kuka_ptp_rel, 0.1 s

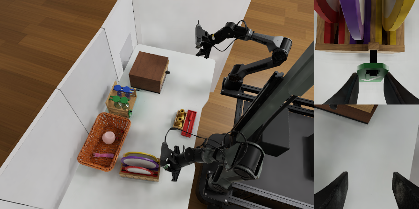R joints -15 55 -45 5 53 -32, 242 -347 242, 51 -5 -86, 24 -95 19, 48. L joints -15 80 -17 60 14 -80, 235 291 69, 41 9 -91, 18 -98 -1, 29. Camera 206 568 1107, 15 -50 -85, -96 -29 0

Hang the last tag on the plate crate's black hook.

R: GRIP(48.3)
L: PTP_REL {A1 0.32, A2 0.24, A3 -0.29, A4 -0.27, A5 -0.12, A6 0.46}
L: GRIP(0.0)
